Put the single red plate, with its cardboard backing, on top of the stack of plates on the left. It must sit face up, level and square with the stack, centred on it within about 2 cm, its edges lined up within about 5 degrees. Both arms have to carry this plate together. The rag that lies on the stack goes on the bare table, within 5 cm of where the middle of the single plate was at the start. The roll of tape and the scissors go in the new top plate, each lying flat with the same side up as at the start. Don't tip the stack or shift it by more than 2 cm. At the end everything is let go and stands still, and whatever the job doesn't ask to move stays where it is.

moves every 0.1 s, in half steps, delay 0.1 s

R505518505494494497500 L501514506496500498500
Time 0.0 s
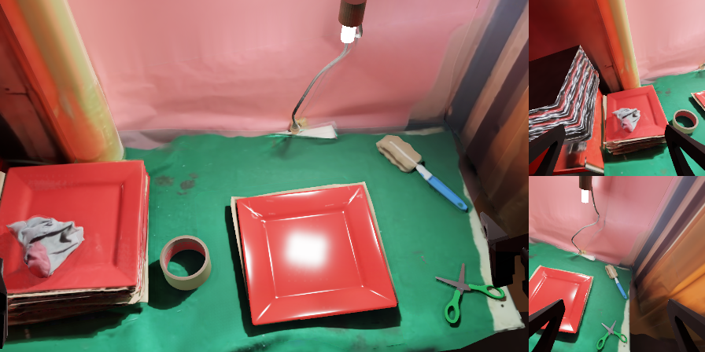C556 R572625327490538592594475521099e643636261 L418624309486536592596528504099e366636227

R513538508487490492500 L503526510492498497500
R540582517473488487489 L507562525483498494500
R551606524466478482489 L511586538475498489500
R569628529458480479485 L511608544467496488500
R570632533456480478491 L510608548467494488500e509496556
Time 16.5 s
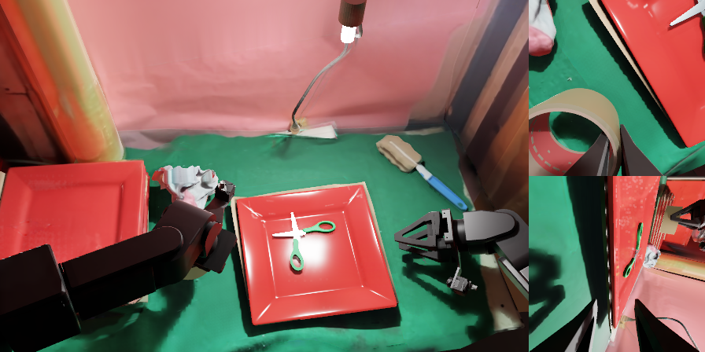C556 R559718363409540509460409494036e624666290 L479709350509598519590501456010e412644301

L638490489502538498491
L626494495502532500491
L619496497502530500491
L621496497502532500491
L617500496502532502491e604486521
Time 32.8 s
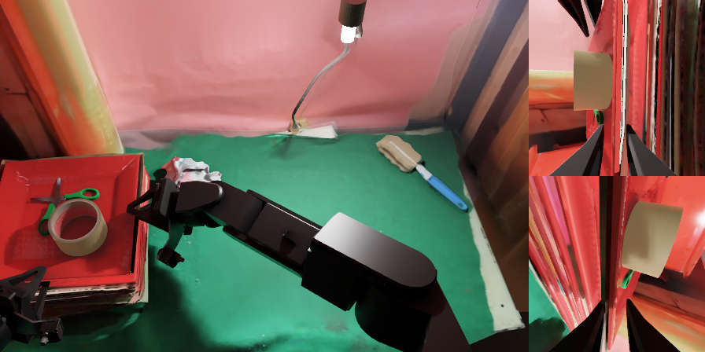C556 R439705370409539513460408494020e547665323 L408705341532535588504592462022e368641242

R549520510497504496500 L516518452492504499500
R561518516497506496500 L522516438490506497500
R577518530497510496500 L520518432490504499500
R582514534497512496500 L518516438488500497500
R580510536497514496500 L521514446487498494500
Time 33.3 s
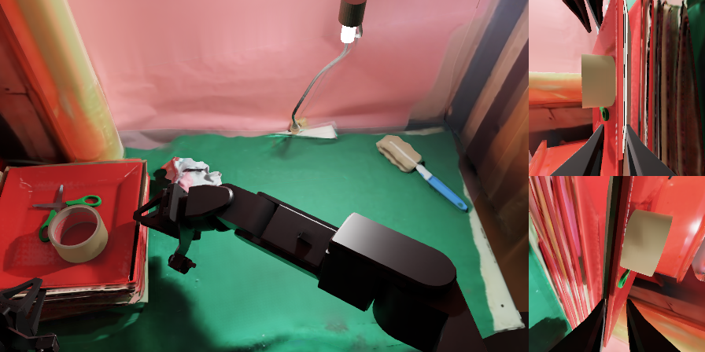C556 R445703366408538509461408493020e555665323 L409701333532534589504593463021e367639236

R603496529499516496500 L539504464480486485507
R630482522499520496500e620474493 L552498474471476476507
R657476517499524496500e645468482 L581482496472472468515
R662478512501526492500 L589480515470466464511
R650488492497524494500 L610482526468472464516
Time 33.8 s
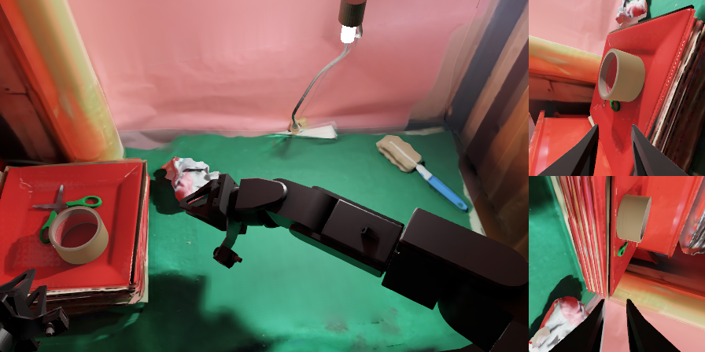C556 R468694366409537519462408497020e578660321 L413691334512540591534584458034e367637235

R645486486497522496500 L605480527468470464511
R648478492498524498500 L599484530470468466516e533514611
R654480497499528496500 L597492532470468466511e544518620
R656486497499530496500e616464426 L600526543468468464516
R654490495499530496500e609464417 L594558552468466468511
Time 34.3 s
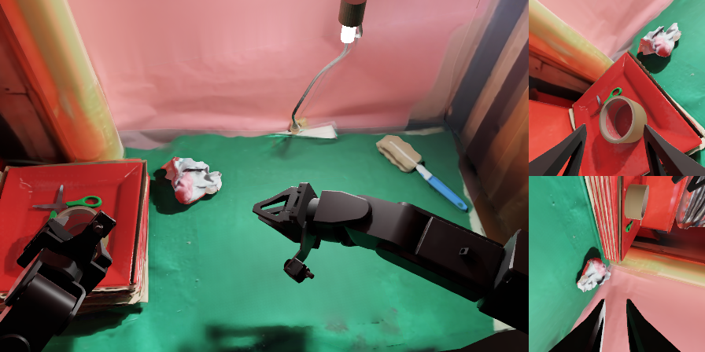C556 R499686360413537533462408504020e607655308 L433677346495555583577556468059e376638261

R658500493499530494500 L587586565466462468516
R659512489495532495500 L584604569464460467511
R661516488495534495500 L578610572463458469516
R663518488495534495500 L578608572465458470511
R663518486493536495500 L572604571467458470516
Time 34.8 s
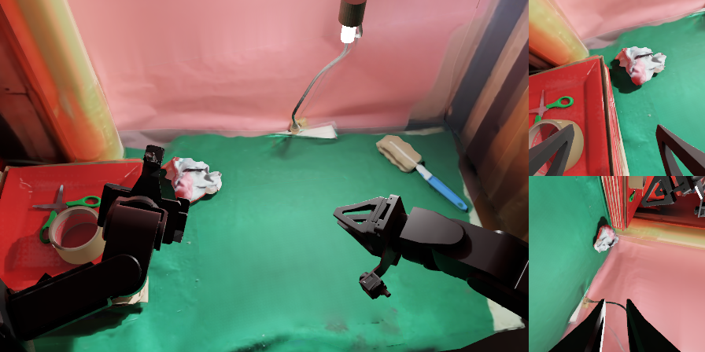C556 R530679354421537549463408510020e630647286 L453687365489575565598519495084e399646292

R665514488493536495500 L568604567467460472511
R659514485495534495500 L547590546472470480509
R657514487495534495500 L529576528479480489500
R624520491491528495500 L507560505484492498500
R597520500493524495500 L501552492488500502500
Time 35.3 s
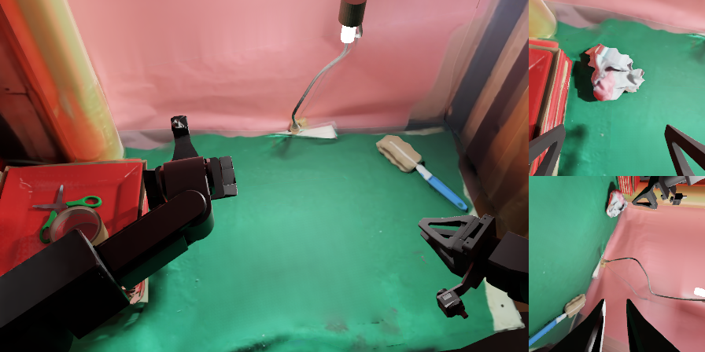C556 R561676348433537564466408517020e643640262 L466697380491586550598498522099e420655305

R560522505494516497500 L506548485492506503500
R544526505492512497500 L508546483492506503500
R543528507493512495500 L508548481489506505500
R545526510495512495500 L510548481489508505500
R545524510495512495500 L508538487493506505500
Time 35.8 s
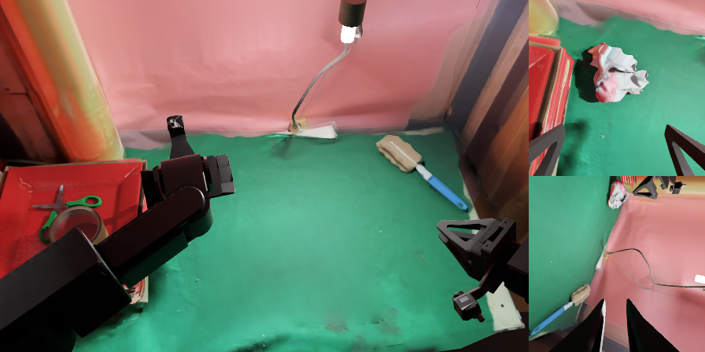C556 R565676347435536566467407519020e644638257 L466699380491587548597498523099e421656305

R545526510493512495500 L503524490
R535518508494510497500 L505510495
R523512511498506498500 L504504499
R513510506 L502504498
R510506503 L502502498
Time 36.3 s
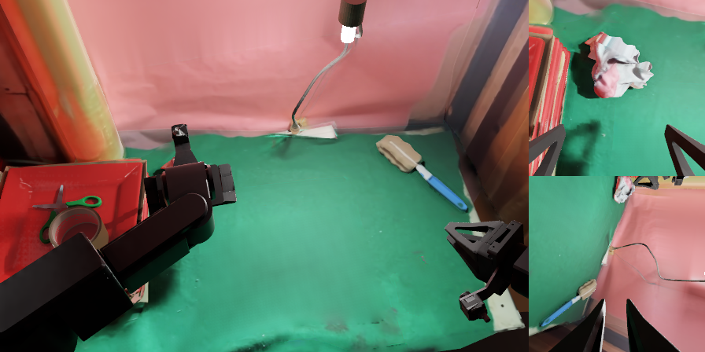C556 R569678347438539568466408522020e644638256 L466703379490588546598500521099e421657305

R506502501
hold
hold
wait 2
L500504504500508502500
L497508508499516506500
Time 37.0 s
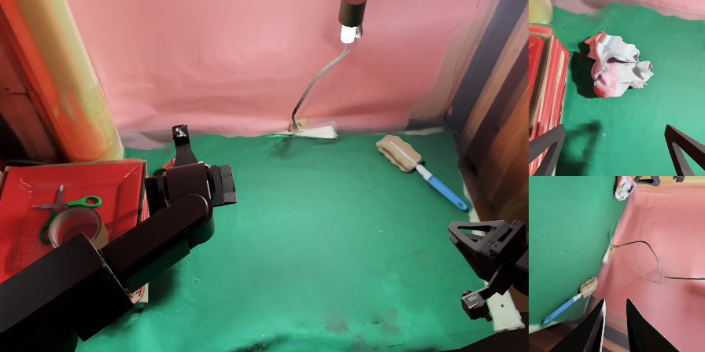C556 R570678348438539568466409522020e644638255 L467703379490588546598501520099e421657305

L482518516498526516496
L473524525499538524500
L453528535501536526492
L447526540501532524495
L452530542502518518500
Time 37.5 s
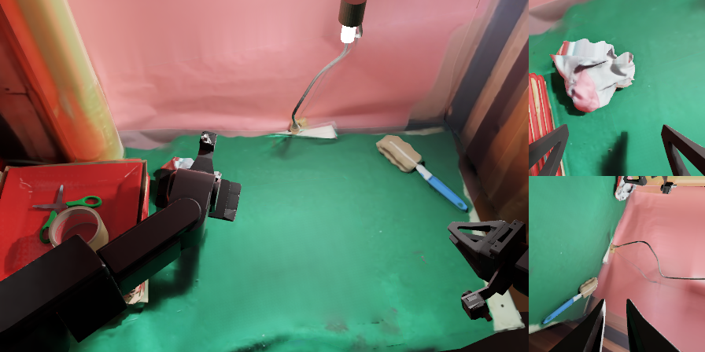C556 R570679348438539568466409522020e644638255 L469711382495588547597515483091e420657305

L456538545502506512500
L467546542501500506500
L479552536
L485544524
L482530518
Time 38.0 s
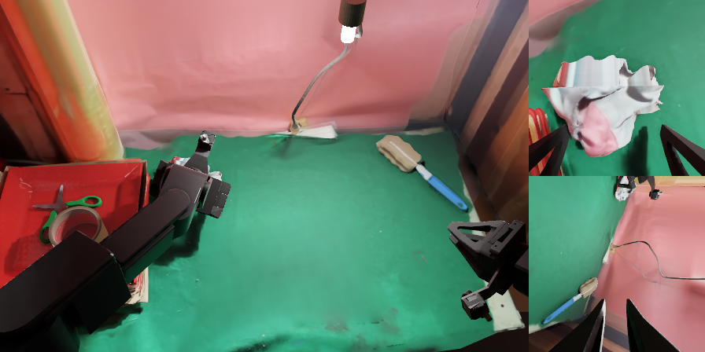C556 R570679348438539568466409522020e644638255 L464721391493587549594522475090e424659306

L482508514
L489502507
L493500505
L494500503
L494500503502498500495
L494500503500498500495
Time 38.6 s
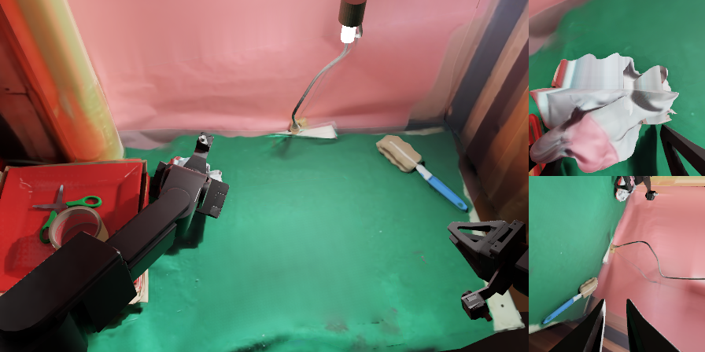C556 R570679348438539568466409522020e644638255 L462723392492587549595522476089e426660306

L494500501500498500492
L494498503500498500492
L498498502500500500492
L498498502502500500492
L500498502500500500492
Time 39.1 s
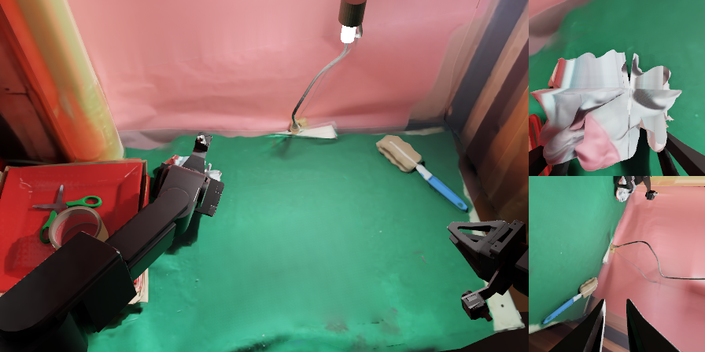C556 R570679348438539568466409522020e644638255 L462723392491587549595522477075e426660306

L500498500500500500492
L500498502500500500492
L500498500500500500492
L500498502502500500492
L502498500500500500492
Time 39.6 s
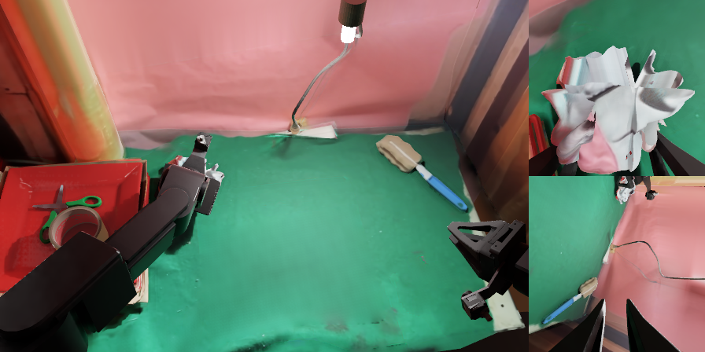C556 R570679348438539568466409522020e644638255 L461723392491587549595522477060e426660306

L500498500500500500492
L502498500500500500492
L500498500500500500492
L502498500500500500492
L502500500500500500492
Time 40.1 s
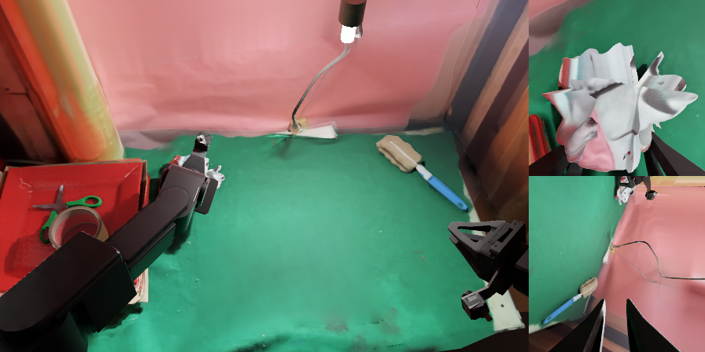C556 R570679348438539568466409522020e644638255 L461723393491587549595522477052e426660306

L502500500500500500492
L502500500500500500492
L502500500500500500492
L500500500500500500492
L500500500500500500492
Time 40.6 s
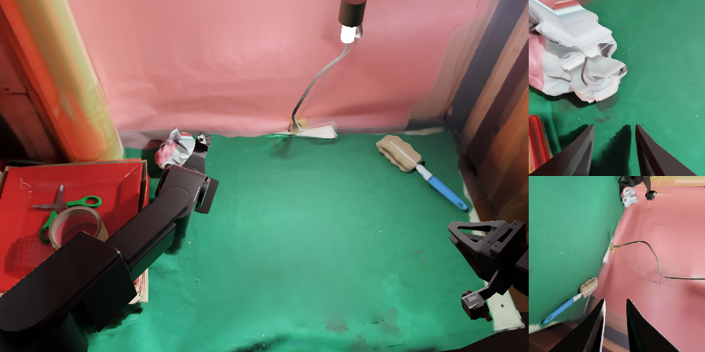C556 R570679348438539568466409522020e644638255 L462723393491587549595522477039e426660306

L500500500500500500492
L500500500500500500492
L500500500500500500492
L500500500500500500492
L500500500500500500492
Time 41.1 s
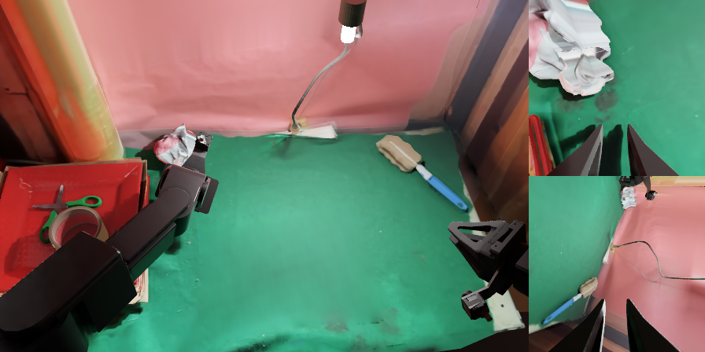C556 R570679348438539568466409522020e644638255 L462723393491587549595522477023e426660306

L500500500500500500492
L500500500500500500493
L500500500500500500494
L500500500500500500495
L500500500500500500495
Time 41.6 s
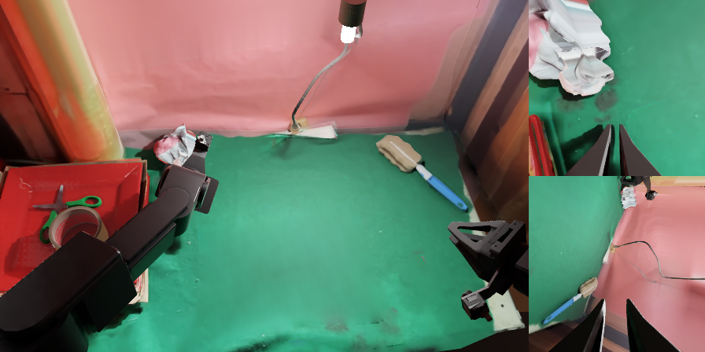C556 R570679348438539568466409522020e644638255 L462723393491587549595522477006e426660306

hold
hold
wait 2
L504488499
L509476495
L519454490
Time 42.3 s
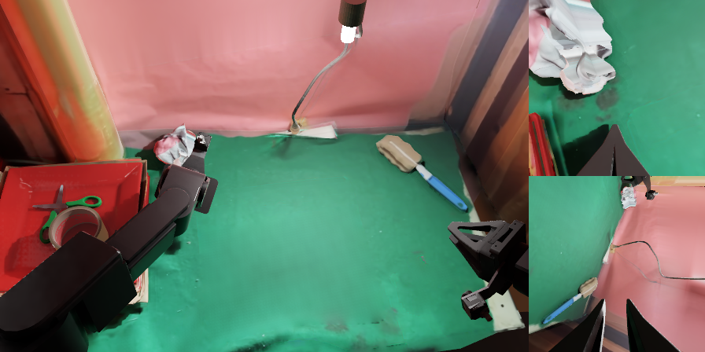C556 R570679348438539568466409522020e644638255 L461723392491587548595523478000e426660307

L525430491
L523436493504504499500
L513454496
L499480496
L494492499
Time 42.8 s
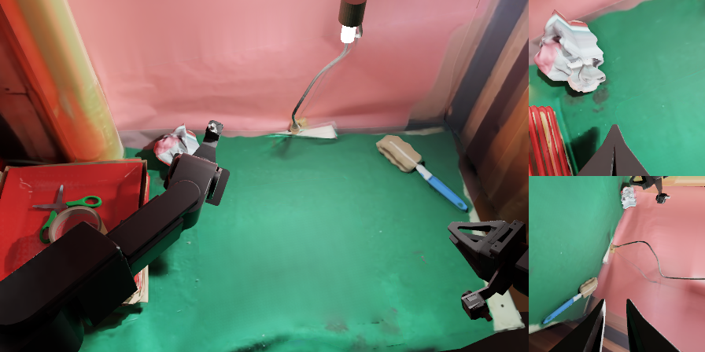C556 R570679348438539568466409522020e644638255 L467712390491587549594523476000e426655307

L490494499
L490494499
L492494499
L492494499
L494494501
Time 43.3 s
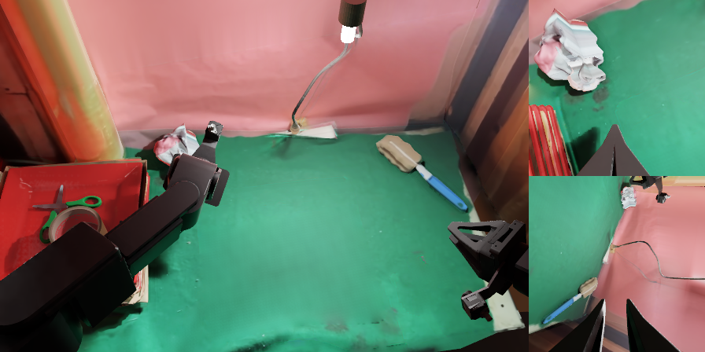C556 R570679348438539568466409522020e644638255 L467712390491587549594523476000e425655307

L496494501
L500496502
hold
hold
hold
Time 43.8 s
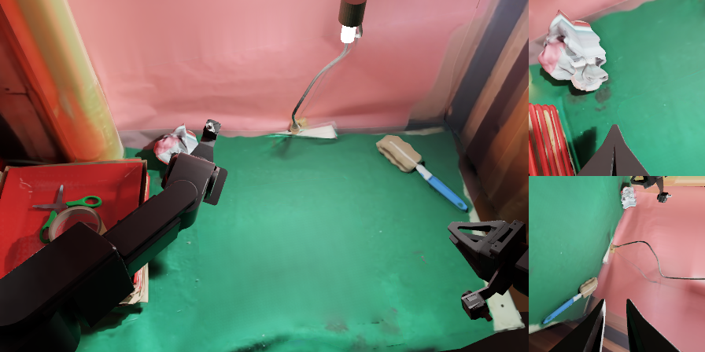C556 R570679348438539568466409522020e644638255 L466712390491587549595523477000e425655307

L498500504504494499507
L497500508508488497507
L501504512517476492530
L506506517526466487527
L516518514526462485540
L526518515528462483528
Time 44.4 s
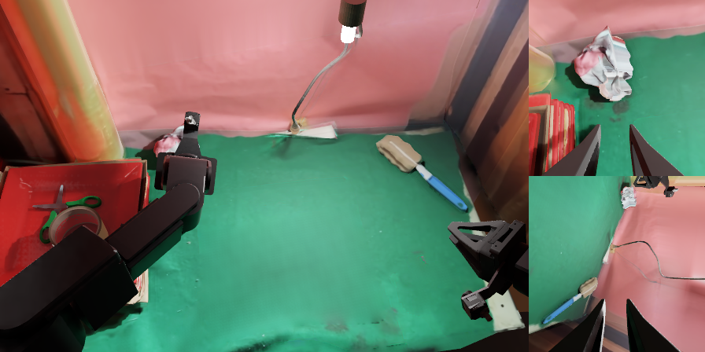C556 R570679348438539568466409522020e644638255 L461709395483578560598518505035e426658307

L522512521528462483540
L504516521524460485527
L498518514515470490519
L503520506509482493507
L502516502504490497500
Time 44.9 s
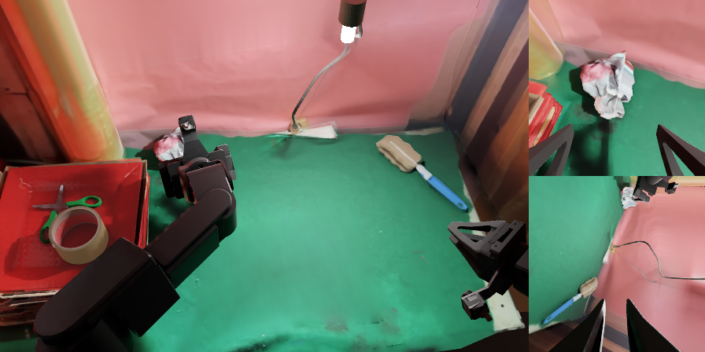C556 R570679348438539568466409522020e644638255 L463709400472565571593501536084e436668308

L504516497
L504514497
L506512497
L506512497
L508512497
L506510499
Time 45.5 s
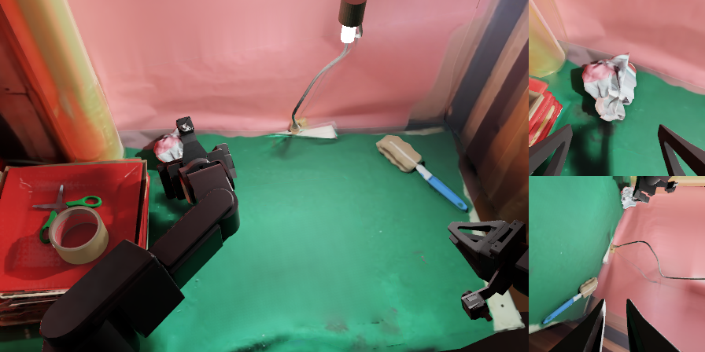C556 R570679348438539568466409522020e644638255 L463710400471564571592499539086e437670307

L502506498
hold
hold
L496506501494504499500
L491510505486506496500
L478518511479510493489
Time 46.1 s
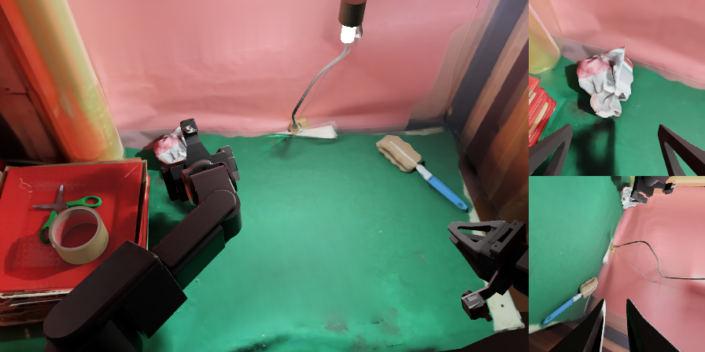C556 R570679348438539568466409522020e644638255 L465712400473567569593500537086e438670308

L468522518475512493489
L452522526482504498494
L450530530488500501500
L465540524492498499500
L487532525
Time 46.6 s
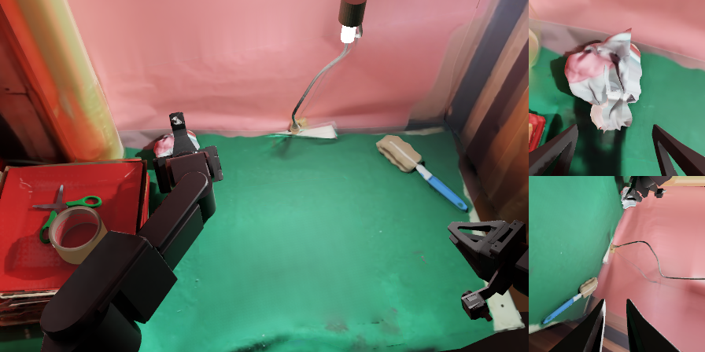C556 R570679348438539568466409522020e644638255 L459720404483579559596500528074e439666309

L498524520
L492518517
L486506514
L487500508
L493494505
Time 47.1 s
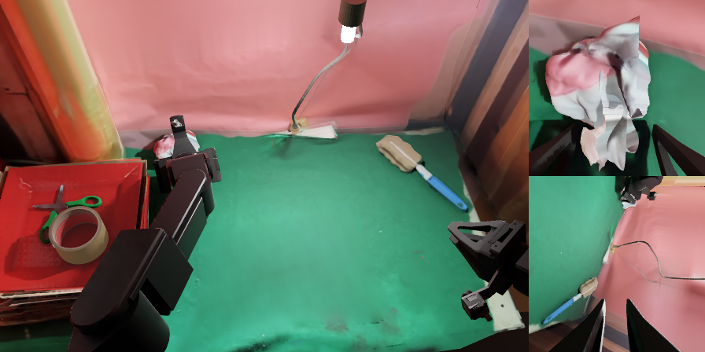C556 R570679348438539568466409522020e644638255 L458727408482579558596501528074e447666310

L501492504
L505490505
L505490505
L505488505
L505488505
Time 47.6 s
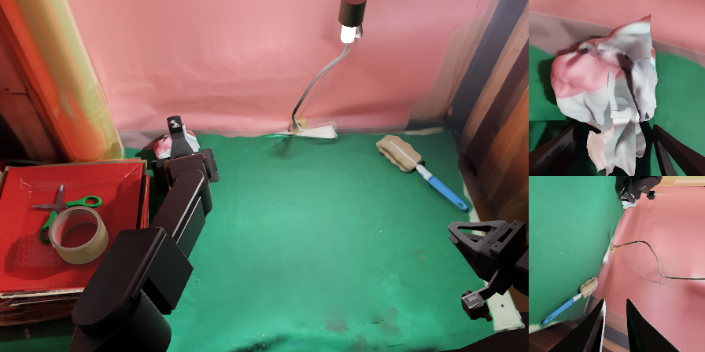C556 R570679348438539568466409522020e644638255 L457727408482580558596501529074e448666310

L505490505
L506496503
hold
hold
L496500500
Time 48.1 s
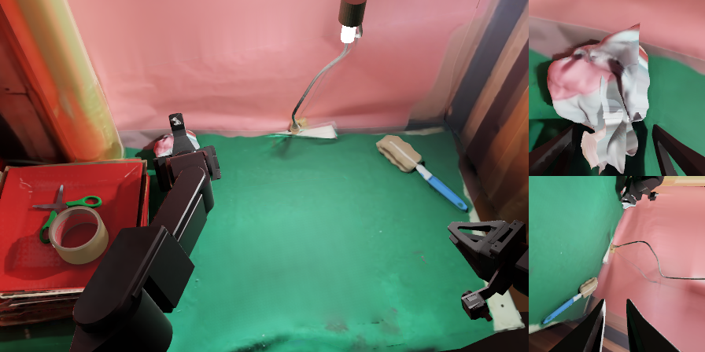C556 R570679348438539568466409522020e644638255 L458726409483579558596500529074e448665311

L496500500
hold
L498498500500500500495
L498500500500500500495
L500500500500500500492
L500500500500500500492
L500500500500500500492
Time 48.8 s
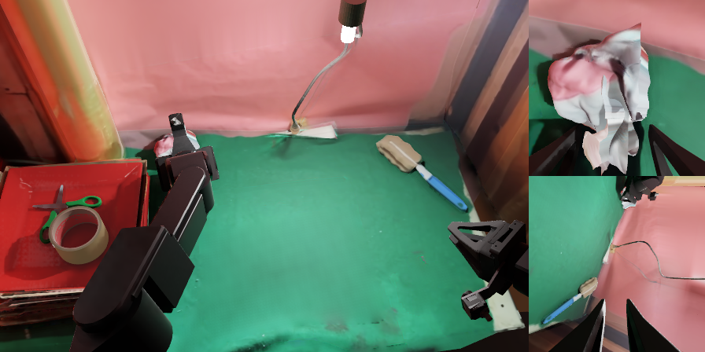C556 R570679348438539568466409522020e644638255 L458726409483579558596500529064e448665311

L500500500500500500494
hold
hold
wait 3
L500500500500500500495
L500500500500500500495
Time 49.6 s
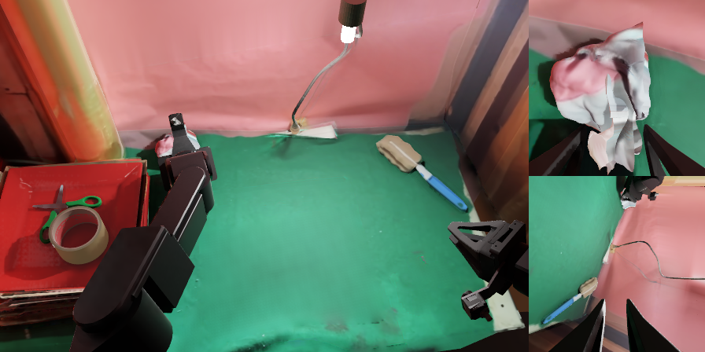C556 R570679348438539568466409522020e644638255 L458726409483579558596500529055e448665311

L500500500500500500492
L500498500500500500493
hold
hold
hold
